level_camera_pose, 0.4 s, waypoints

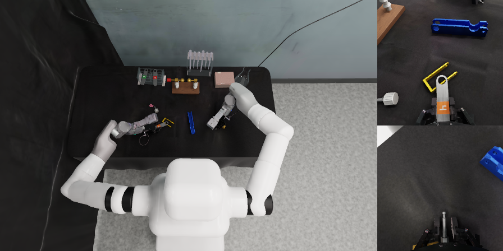R 167 1232 421, -28 90 -32, -76 -1 65, 19. L -158 1221 420, 65 68 33, 38 9 -92, 22. Camera 1245, 1 94 33, 100 -1 0
R542808355472590468424499565019 L460805355565568533538509408022

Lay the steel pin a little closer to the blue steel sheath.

R542808355473591468423500564000 L464800353563570533540507408000
